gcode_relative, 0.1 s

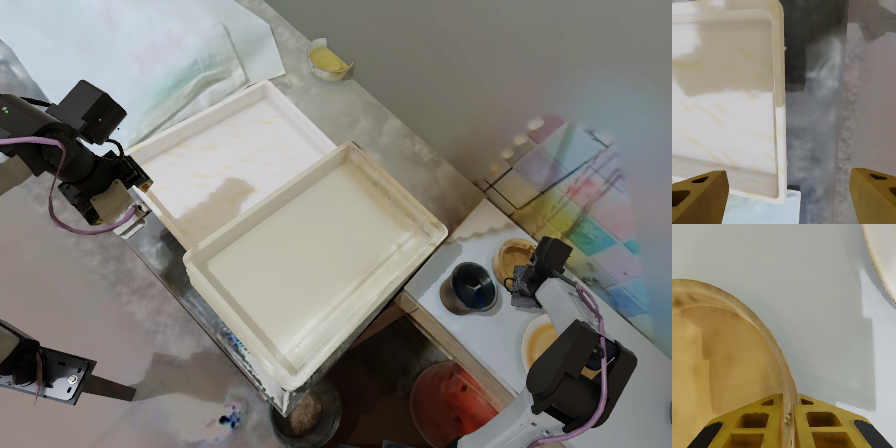R 450 -587 33, 30 -46 -83, -95 -8 -30, 4. L 288 305 213, 20 -18 -96, -82 50 -27, 62. Camera 0 1 884, 48 -8 -87, 23 -95 22

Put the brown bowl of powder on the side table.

T1 G91 G1 X-0.5 Y1.7 Z-0.2 A0.1 B0.4 C0.2 S0.0
T2 G91 G1 X0.0 Y0.0 Z0.0 A0.0 B0.0 C0.0 S62.3
